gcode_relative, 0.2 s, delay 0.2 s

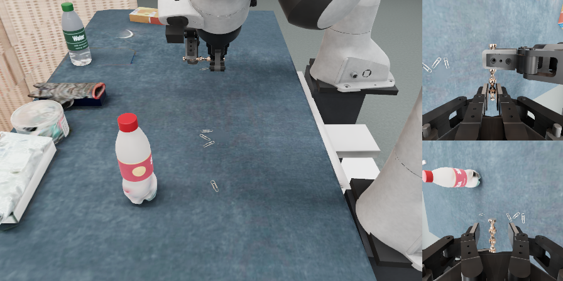R 376 2 176, -4 61 -79, 5 -79 -61, 42. L 326 19 181, 4 -61 -79, 4 -79 61, 11. Camera 298 615 468, 5 -76 -64, -100 -7 0

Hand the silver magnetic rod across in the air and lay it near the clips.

T1 G91 G1 X0.2 Y-0.3 Z0.0
T2 G91 G1 X-0.1 Y-0.1 Z0.3 A0.0 B0.0 C0.0 S0.0
